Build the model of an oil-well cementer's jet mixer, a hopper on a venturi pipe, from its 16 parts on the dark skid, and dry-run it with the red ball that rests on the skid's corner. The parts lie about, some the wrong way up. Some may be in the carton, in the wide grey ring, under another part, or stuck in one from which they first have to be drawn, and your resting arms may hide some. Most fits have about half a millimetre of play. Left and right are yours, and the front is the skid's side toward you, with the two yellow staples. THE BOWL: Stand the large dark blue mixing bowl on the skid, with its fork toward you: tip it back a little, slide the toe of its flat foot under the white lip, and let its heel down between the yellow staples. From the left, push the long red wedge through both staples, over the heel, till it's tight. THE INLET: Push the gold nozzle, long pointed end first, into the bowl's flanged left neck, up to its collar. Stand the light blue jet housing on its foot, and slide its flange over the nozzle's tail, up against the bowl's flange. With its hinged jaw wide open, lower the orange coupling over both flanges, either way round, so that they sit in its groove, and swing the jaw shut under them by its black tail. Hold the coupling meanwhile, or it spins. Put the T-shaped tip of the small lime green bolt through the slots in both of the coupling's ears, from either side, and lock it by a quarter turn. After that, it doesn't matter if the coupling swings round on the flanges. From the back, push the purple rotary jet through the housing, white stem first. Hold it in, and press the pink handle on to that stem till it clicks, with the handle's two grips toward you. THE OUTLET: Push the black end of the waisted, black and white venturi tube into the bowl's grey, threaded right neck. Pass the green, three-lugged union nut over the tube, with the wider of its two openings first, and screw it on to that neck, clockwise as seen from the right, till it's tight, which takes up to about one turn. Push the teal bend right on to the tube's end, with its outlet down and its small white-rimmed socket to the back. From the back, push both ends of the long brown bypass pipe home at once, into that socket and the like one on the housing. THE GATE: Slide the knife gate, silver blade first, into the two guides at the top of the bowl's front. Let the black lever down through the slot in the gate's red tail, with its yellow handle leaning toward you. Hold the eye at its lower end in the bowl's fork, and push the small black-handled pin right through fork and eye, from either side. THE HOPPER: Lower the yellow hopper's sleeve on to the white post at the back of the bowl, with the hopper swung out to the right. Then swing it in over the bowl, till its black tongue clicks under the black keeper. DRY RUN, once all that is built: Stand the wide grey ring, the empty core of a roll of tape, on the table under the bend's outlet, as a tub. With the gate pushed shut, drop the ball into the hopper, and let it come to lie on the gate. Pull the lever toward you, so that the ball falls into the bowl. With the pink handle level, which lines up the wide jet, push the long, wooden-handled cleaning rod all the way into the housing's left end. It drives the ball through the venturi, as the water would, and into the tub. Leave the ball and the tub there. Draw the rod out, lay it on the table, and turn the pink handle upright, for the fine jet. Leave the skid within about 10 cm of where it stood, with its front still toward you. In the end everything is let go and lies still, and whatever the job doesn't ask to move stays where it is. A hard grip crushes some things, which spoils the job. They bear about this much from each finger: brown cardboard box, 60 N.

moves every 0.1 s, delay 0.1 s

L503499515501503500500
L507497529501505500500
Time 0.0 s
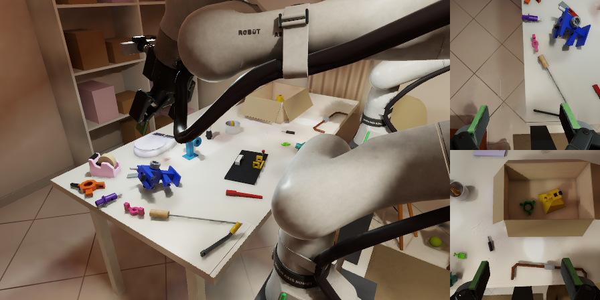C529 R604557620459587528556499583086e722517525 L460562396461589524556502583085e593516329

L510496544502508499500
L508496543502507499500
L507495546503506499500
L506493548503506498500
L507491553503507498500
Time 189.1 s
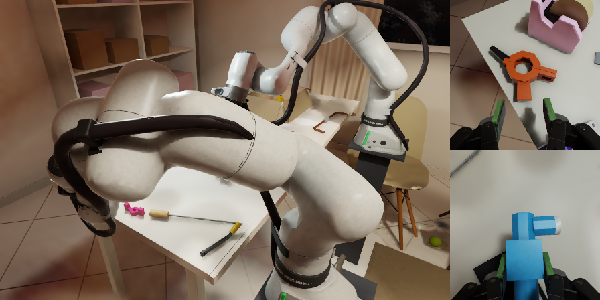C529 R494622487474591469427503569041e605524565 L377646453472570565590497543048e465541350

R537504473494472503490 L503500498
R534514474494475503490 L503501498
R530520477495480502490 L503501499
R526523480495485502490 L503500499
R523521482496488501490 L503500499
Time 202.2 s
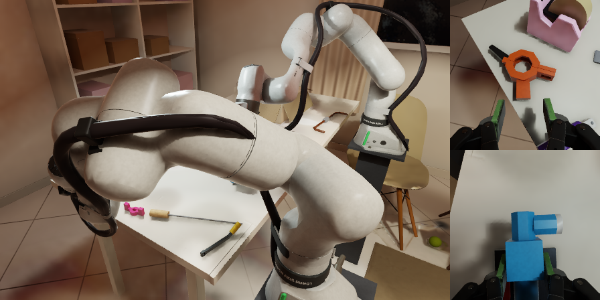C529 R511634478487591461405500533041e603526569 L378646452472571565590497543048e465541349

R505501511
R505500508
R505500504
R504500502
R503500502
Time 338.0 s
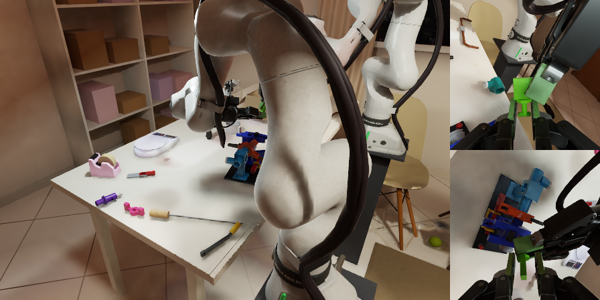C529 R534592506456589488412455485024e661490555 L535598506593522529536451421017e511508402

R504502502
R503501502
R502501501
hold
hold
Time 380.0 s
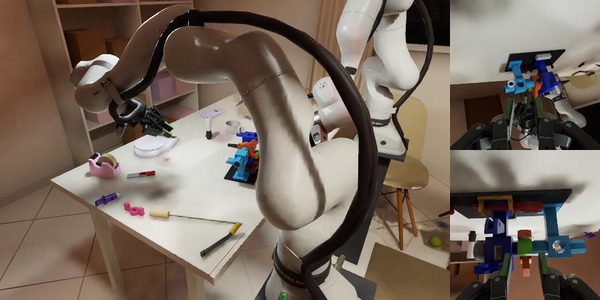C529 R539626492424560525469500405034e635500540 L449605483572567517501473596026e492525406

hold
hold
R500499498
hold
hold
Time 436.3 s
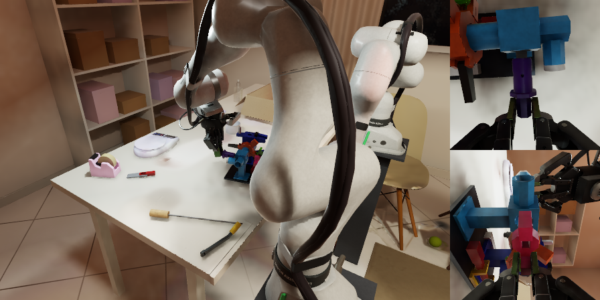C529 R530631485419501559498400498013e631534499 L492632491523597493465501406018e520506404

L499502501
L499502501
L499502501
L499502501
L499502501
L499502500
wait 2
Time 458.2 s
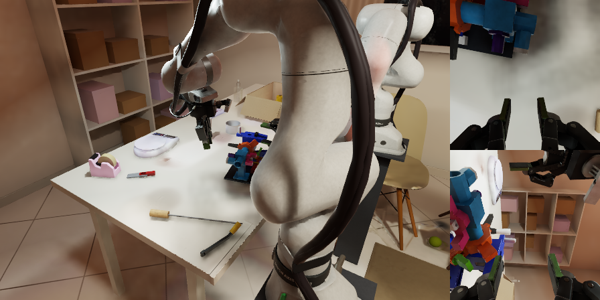C529 R530607486421506561491400498057e636517510 L483617480518598494490496401033e523498391

R491471515500499490500 L479491476501489504500
R487477521500498487500 L478490475501488504500
R484484527500498484500 L475490473501487505500
R481488533501498482500 L472489472501485506500
R478492539501499480500 L468489469501484506500
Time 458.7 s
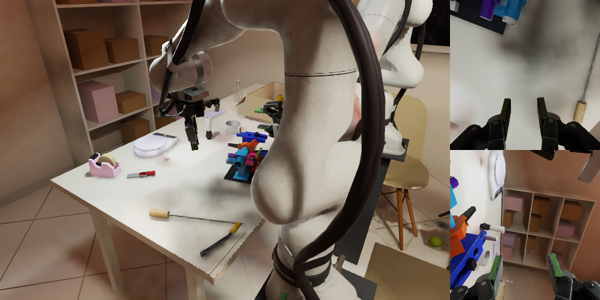C529 R525595493422516560476403496057e639507521 L470614472513599495507494400033e523496386

R476497541501499479500 L467488469501483506500
R478501539500499479500 L470489470501484505500
R477503538500499479500 L470489470502484505500
R477504538500499479500 L469489470502484505500
R478505535500498480500 L471489472502485505500
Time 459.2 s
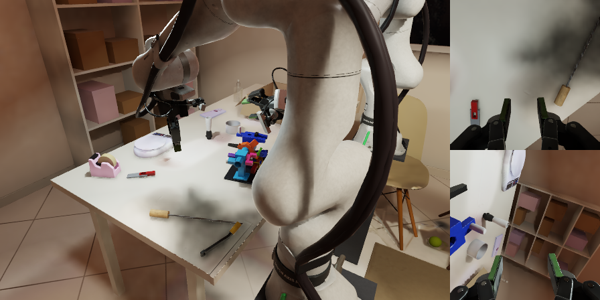C529 R516592509428534560453412493057e639501532 L456611463507600497528495404033e522495382

R476504535500498480500 L470489471502484505500
R474504535500498479500 L469489471502483505500
R474503532500498481500 L471490473502484505500
R471502532499497480500 L482492480502489504500
R469503533499496480500 L494495488502494502500
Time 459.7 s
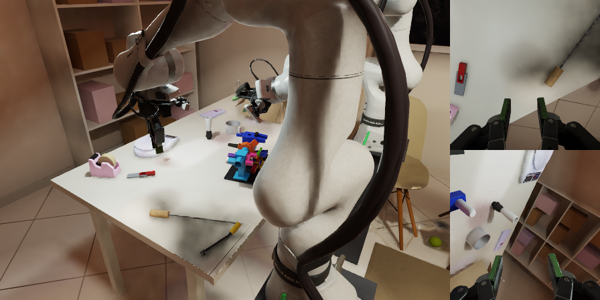C529 R509593524437550560433427491057e637500539 L442607453502600499547498412033e522494379

R471503529498496482500 L502497495502498501500
R469502531498495481500 L505498497
R467504531498495480500 L506499497
R469504527498495482500 L506499497
R465506528498495482500 L506499497
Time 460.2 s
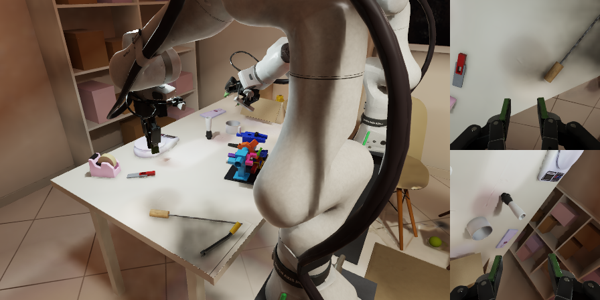C529 R503593538450565557417446488057e634500544 L440606452500600499550499413033e522494378

R463508529498494481500 L505499497
R465509525498494483500 L504499498
R463510527498494483500 L502499499
R462511528498494481500
R465511525498495483500
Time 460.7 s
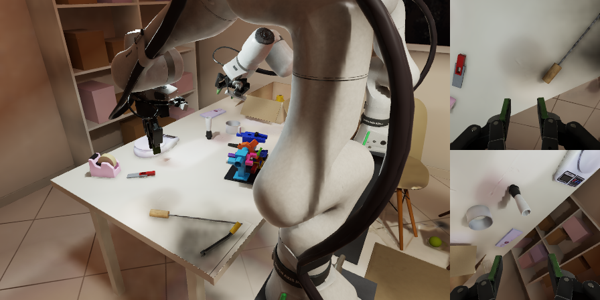C529 R495592551462576553408466483057e628503548 L442606451500600500550500413033e523493376

R465517526498496483500
R465524527498496482500 L499501501
R466528526498496482500 L499501501
R467537523499497485500 L499501501
R469545519499497488500 L499501502
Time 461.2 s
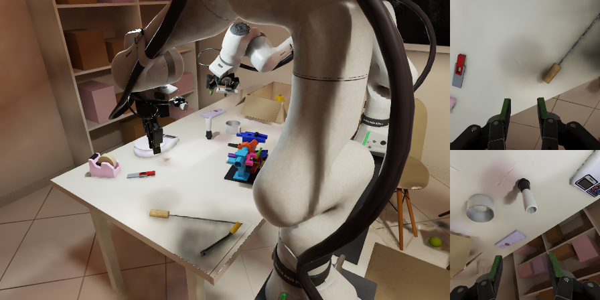C529 R488596563476583550404486477057e618510550 L442606451500600500550500413033e523493376

R473549514499498490500 L499501502
R477542509498499492500 L499501502
R480538506498499494500 L499501502
R482533503498500496500 L499501502
R485529502498500497500 L499501502
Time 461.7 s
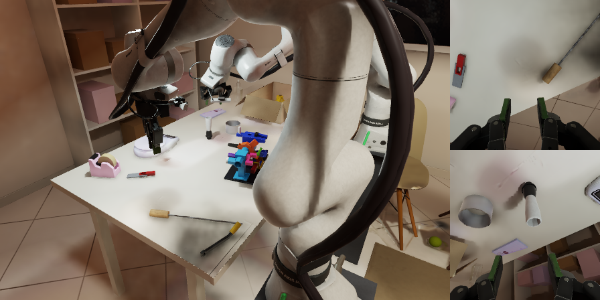C529 R482610570484586549403496475057e608520552 L442606451500600500550500413033e523493376

R487527501499500497500 L499501502
R487524500
R488521500
R488519499
R489518500498500499500
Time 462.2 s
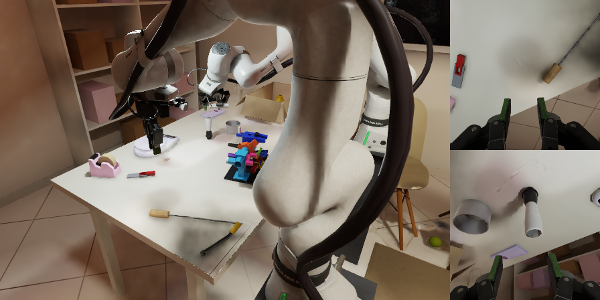C529 R481616571486586549403499474057e604524553 L442606451500600500550500413033e523493377

R489518500
R489518500498499499500
R489517499
R489514497
R488512496
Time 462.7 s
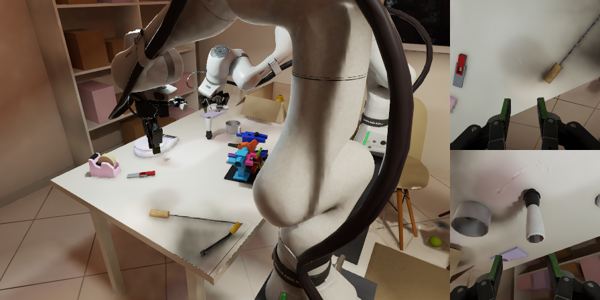C529 R481620573487586549403500474057e603526553 L441606451500600500550500413033e523493377

R488510496
R489510496
R489510496
R490509497
R492506498
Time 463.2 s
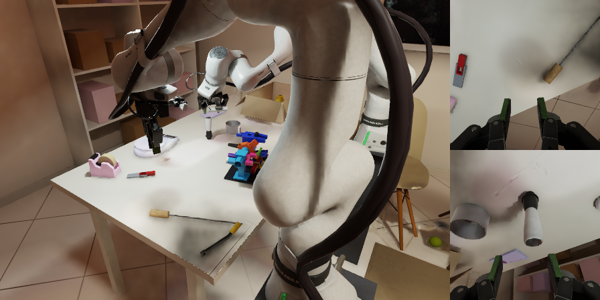C529 R480621572487587548404500474057e602528553 L441606451500600501550500413033e523493377

R494503499
R497500500
hold
R501498500
R502498500
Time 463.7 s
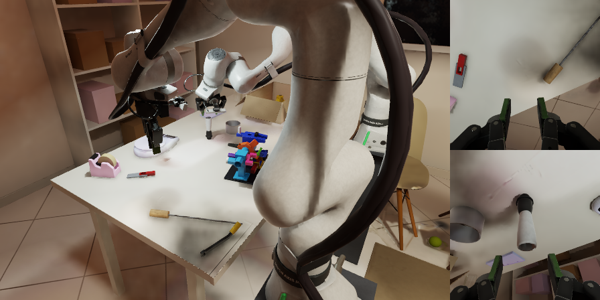C529 R477623572487587547404500474057e601530553 L441606451500600501550500413033e523493377

R503499500
R503499500
R503499500
R503499500
R503499500
R503499500
R503499500
R503499500
R503499500
R502499500
R502499500
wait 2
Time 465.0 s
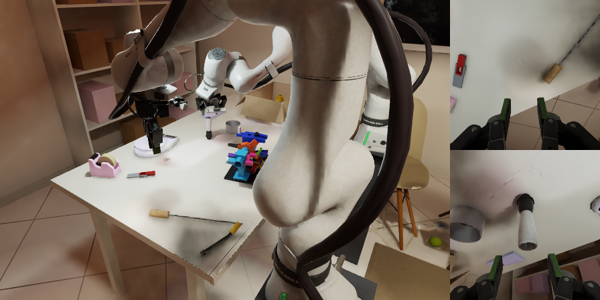C529 R478622572487587547404500473057e601530553 L442606451500600500550500413033e523493377

hold
hold
hold
R496512500500497500500
R494524500500493500500
R492533506501493499500
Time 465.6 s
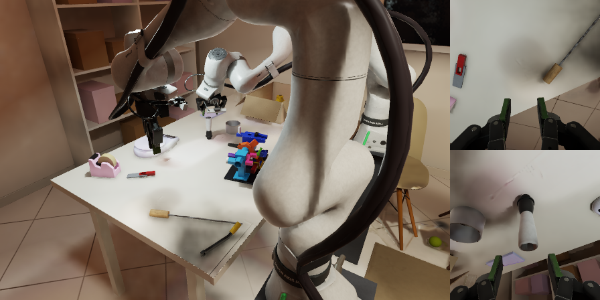C529 R478623571486587547404499472057e601530553 L442606451500600500550500413033e523493377

R491537513501495499500
R491529514502497500500
R489524514
R489520513
R489513510
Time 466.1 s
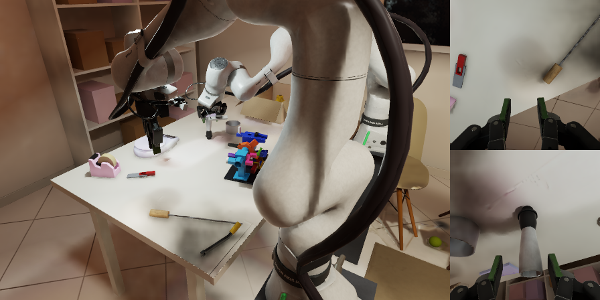C529 R478633573485588545405500468057e599533555 L442606451500600500550500413033e523493377

R490509508
R490505506
R490503505503499501500
R490503505503499501460
R490503505503499501460
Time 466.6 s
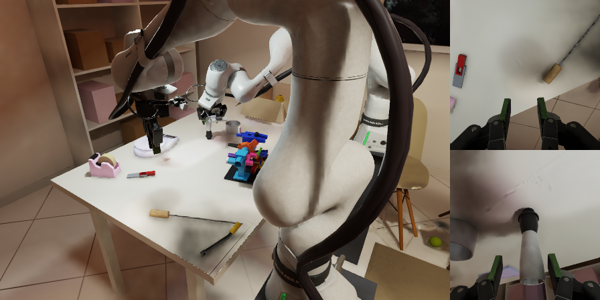C529 R478635574485588545405500468056e598534555 L442606451500600500550500413033e523493377

R491504504502499501460
R493503503501500501460
R495502503501500500464
R497501502501500500469
R500501501500500500470
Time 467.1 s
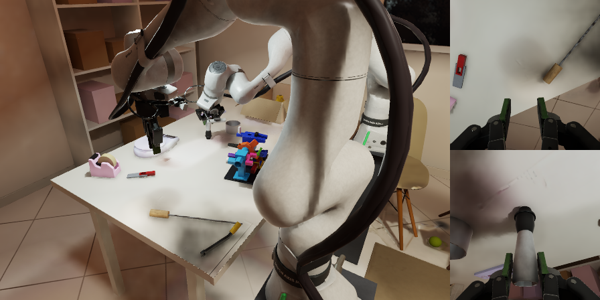C529 R475636575484587546406500467031e597536555 L442606451500600500550500413033e523493377

R502501500500500499470
R503501500
R503501500
R503501500
R503501500
R503497500
R503494500
R503482500
R503471500
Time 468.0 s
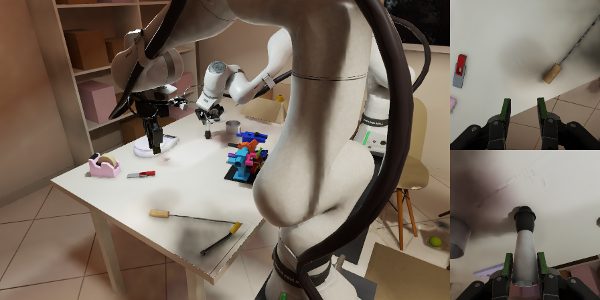C529 R474636576483587547406500466031e597536555 L442606451500600500550500413033e523493377

R502472500
R503475499
R504483497
R505488497
R506491496
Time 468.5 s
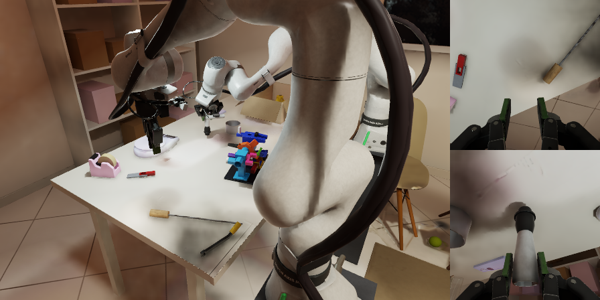C529 R474631577483586548406500466031e598535555 L442606451500600500550500413033e523493377

R505491496
R505491496
R505493496
R505497497
R504500498
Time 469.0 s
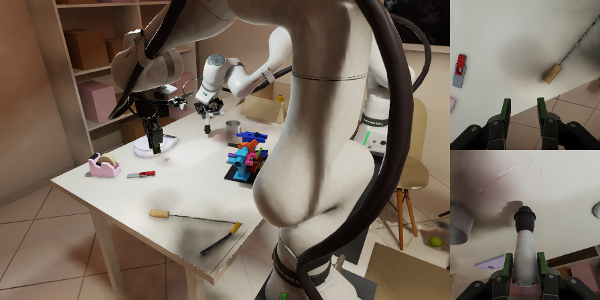C529 R474628576484587547406500467031e598534555 L442606451500600500550500413033e523493377

R503502500
R502502501
hold
hold
hold
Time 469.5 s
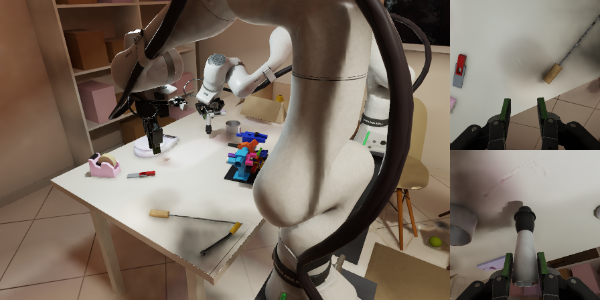C529 R476629576485587547406501467031e599533556 L442606451500600500550500413033e523493377

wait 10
R509502495493503502490
R519503491486506503490
R529503488480508503490
R536500487477510503490
R540498486476510503490
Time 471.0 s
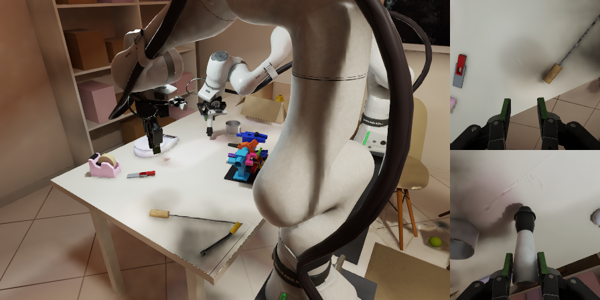C529 R478630573484592535404494471031e601529559 L442606451500600500550500413033e523493377

R542499485476510503490
R543500484476510502490
R544501484476509501490
R543501484476509500490
R542501485476509500490
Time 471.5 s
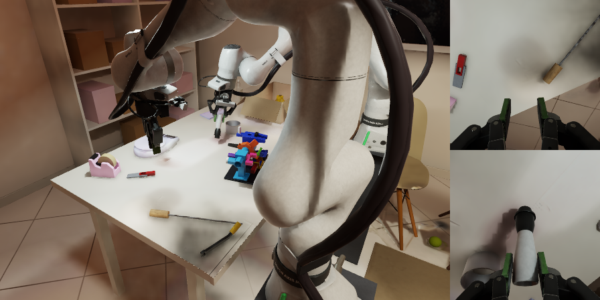C529 R490630567483598505402483489031e610518568 L442606451500600500550500413033e523493377

R541501486476509499490
R541501486476509499490
R540501486477508498490
R539501486477508498490
R538501486477508498490
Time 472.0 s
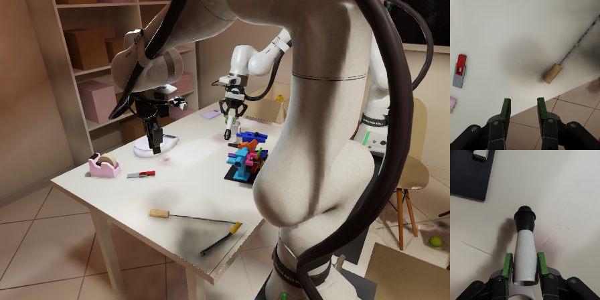C529 R503631561483595476401484506031e618511576 L442606451500600500550500413033e523493377

R537501486477508497490
R536501487477508497490
R536501486476508496490
R537500485476507495490
R537499484475506494490
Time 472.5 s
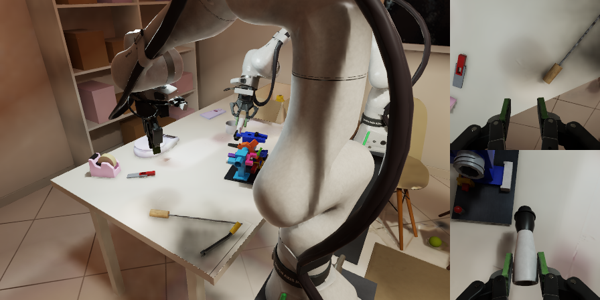C529 R515632557481586452403490521031e623509584 L442606451500600500550500413033e523493377

R536498483474505493490
R534497483475504493490
R523497486481503495490
R518497486482502496490
R515497486483502497490
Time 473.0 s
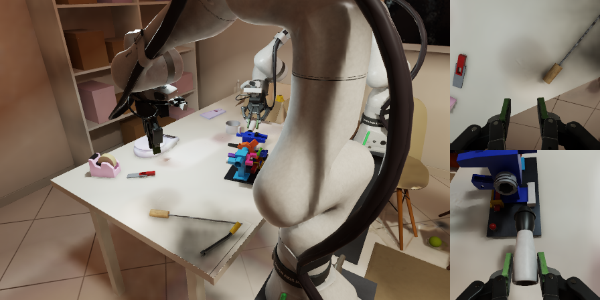C529 R529632552483570431405506530031e629508591 L442606451500600500550500413033e523493377

R514497486483502497490
R511498489485502497490
R506497488488501498490
R501496487490500499490
R498496485492500500490
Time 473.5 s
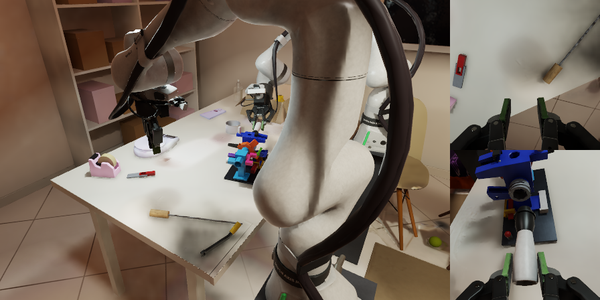C529 R534633549483561422406515532031e630509595 L442606451500600500550500413033e523493377

R497495485493500500490
R497496486493500500490
R497497489494499500490
R497497492495499501490
R496497494495499501490
